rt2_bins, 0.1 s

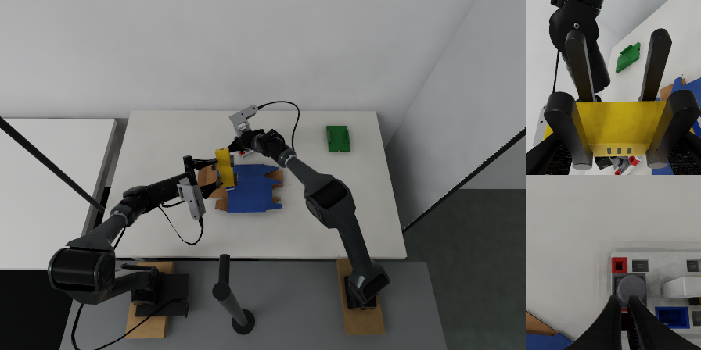R 482 66 77, 46 31 -83, 56 -83 1, 9. L 282 123 212, 53 -81 -26, -63 -17 -76, 68. Camera -160 -27 1014, 48 1 -88, 3 -100 0

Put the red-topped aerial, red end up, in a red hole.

0 128 128 128 128 128 128 255 128 128 128 128 128 128 146
